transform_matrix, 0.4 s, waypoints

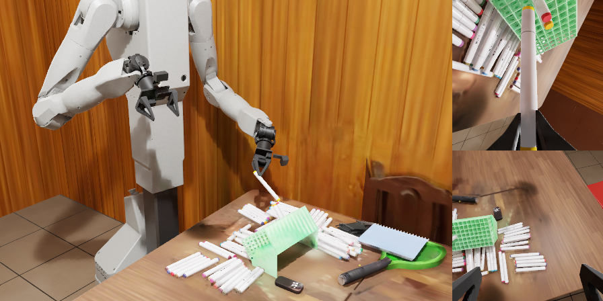R 439 -212 522, 78 1 -63, 0 -100 -2, 89. L 474 176 223, 52 -64 -57, 53 -29 80, 13. Base. Head 8 66. Camera 1684 -937 920, -74 58 -34, 62 79 0
right matrix: 0.628 -0.003 0.778 0.439 -0.016 -1.000 0.009 -0.212 0.778 -0.018 -0.628 0.522; gripper: 0.089
left matrix: 0.672 0.529 0.518 0.474 0.716 -0.286 -0.637 0.176 -0.188 0.799 -0.571 0.223; gripper: 0.013
base: 0.000 0.000 0.000
head: 0.143 1.158

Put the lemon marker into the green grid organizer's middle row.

right matrix: 0.629 -0.005 0.777 0.439 -0.016 -1.000 0.007 -0.212 0.777 -0.017 -0.629 0.522
left matrix: 0.527 0.673 0.519 0.492 0.745 -0.072 -0.663 0.183 -0.409 0.736 -0.539 0.247; gripper: 0.000
head: 0.143 1.159
